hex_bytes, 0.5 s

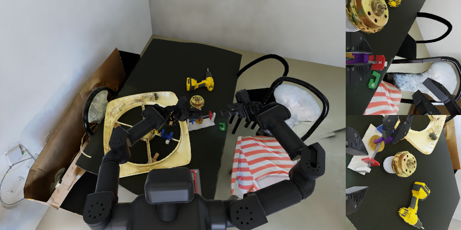R 302 979 714, -46 70 54, 76 0 65, 59. L 151 1041 733, 79 50 35, 40 1 -92, 18. Camera 1185, -1 82 57, 100 2 0

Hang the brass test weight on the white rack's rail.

80080080080080080071B77B804856800800800FFF
